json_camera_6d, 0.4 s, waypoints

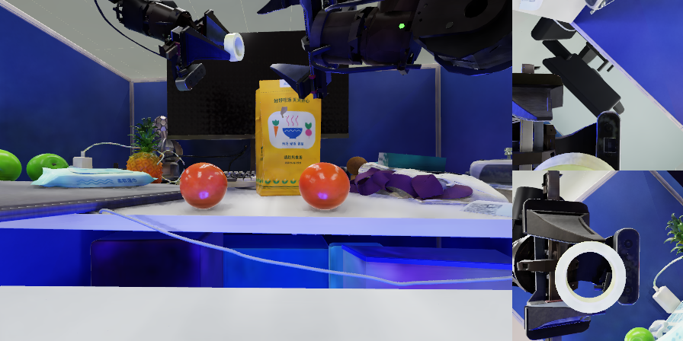R 24 -194 351, -72 -32 62, 27 69 67, 76. L -50 -218 412, 93 37 -5, 32 -73 61, 43. Camera 66, -1 -100 -1
{"right": {"position": [0.024, -0.194, 0.351], "rotation": [0.641, -0.651, 0.406, 0.271, 0.688, 0.673], "gripper": 0.076}, "left": {"position": [-0.050, -0.218, 0.412], "rotation": [-0.190, 0.578, 0.794, 0.318, -0.729, 0.606], "gripper": 0.043}}

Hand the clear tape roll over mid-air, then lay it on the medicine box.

{"right": {"position": [0.018, -0.202, 0.355], "rotation": [0.655, -0.644, 0.397, 0.259, 0.684, 0.682], "gripper": 0.076}, "left": {"position": [-0.042, -0.233, 0.405], "rotation": [-0.160, 0.611, 0.776, 0.294, -0.721, 0.628], "gripper": 0.000}}
